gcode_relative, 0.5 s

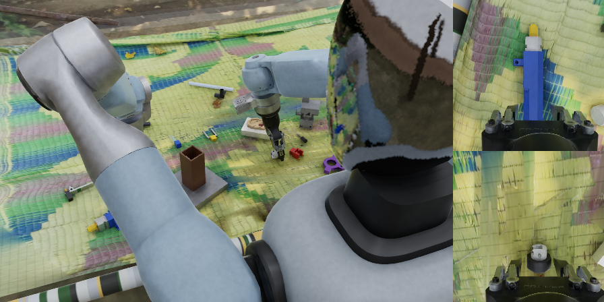R 626 -193 18, -3 -26 -97, 99 -11 0, 50. L 556 250 72, -1 5 -100, 96 29 0, 51. Camera -243 272 883, 71 -24 -66, -32 -95 0

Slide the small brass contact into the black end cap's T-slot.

T1 G91 G1 X-1.4 Y-6.1 Z48.7 A10.1 B-1.0 C-0.2 S67.5
T2 G91 G1 X16.6 Y-9.2 Z12.3 A-0.1 B-0.9 C2.7 S42.2
